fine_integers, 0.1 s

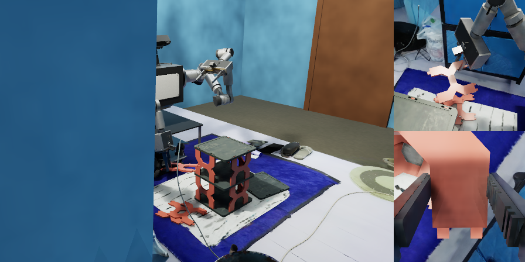R 471 -263 290, 33 -4 -94, 57 -78 24, 35. L 379 59 662, 24 -89 -39, -96 -26 0, 92. Camera 1500 -998 938, -70 62 -34, 66 75 0
47120,-26350,28982,27962,9614,4592,3541,37867,5851,66208,17318,-13248,11438,9200

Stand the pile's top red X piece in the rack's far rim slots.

45949,-26358,33772,26945,10847,5155,0,37863,5850,66200,17321,-13246,11430,9200
